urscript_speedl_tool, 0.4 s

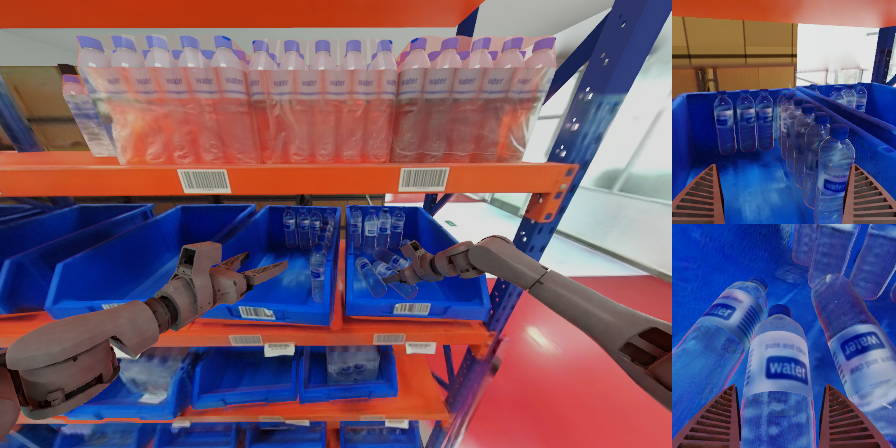R 224 526 631, -34 70 63, 86 -5 51, 81. L -198 311 444, 33 24 91, 94 0 -34, 119. Base. Camera 565, 0 41 91, 100 0 0

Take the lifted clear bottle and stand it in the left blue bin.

speedl(in_tool([0.005, 0.003, 0.006, -0.01, 0.01, 0.00]), a=5) # right
rq_move(201) # right
speedl(in_tool([0.000, 0.000, 0.000, 0.00, 0.00, 0.00]), a=5) # left
rq_move(2) # left
set_base([0.000, 0.000, 0.000])
